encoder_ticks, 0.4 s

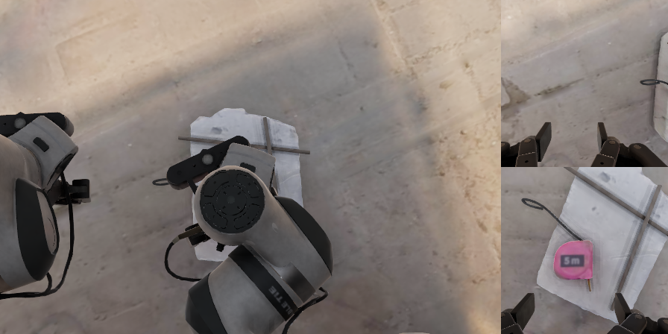R joints 15 1 18 -135 0 138 17, 428 46 184, 3 2 -100, 27 -96 -1, 89. L joints 5 -2 2 -132 0 130 14, 503 306 221, 0 0 -100, -12 -99 0, 56. Camera 351 31 1180, 16 -3 -99, -17 -99 0
2220,2064,2254,515,2046,3617,2238,89,2110,2030,2076,550,2050,3526,2206,56

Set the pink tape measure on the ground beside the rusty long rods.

2230,2105,2258,561,2023,3585,2268,89,2110,2032,2076,552,2050,3525,2208,55
